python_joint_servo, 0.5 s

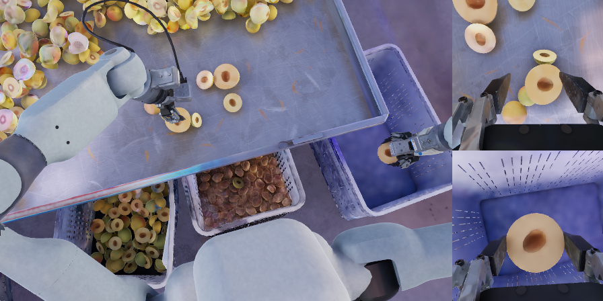R joints -48 -16 -31 91 18 23 -39, 253 -557 284, 14 24 -96, 99 -4 13, 68. L joints 113 63 -70 -93 -69 18 46, 498 44 487, 6 -33 -94, -98 15 -12, 65. Camera 84 31 1438, 26 -7 -96, -26 -96 0
right.servo_j([-0.836, -0.284, -0.549, 1.590, 0.313, 0.406, -0.677])
right.gripper.move(0.068)
left.servo_j([1.979, 1.106, -1.224, -1.628, -1.197, 0.317, 0.808])
left.gripper.move(0.065)

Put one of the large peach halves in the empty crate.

right.servo_j([-0.876, -0.121, -0.586, 1.520, 0.108, 0.331, -0.511])
right.gripper.move(0.065)
left.servo_j([2.068, 1.216, -1.263, -1.437, -1.248, 0.332, 0.844])
left.gripper.move(0.066)
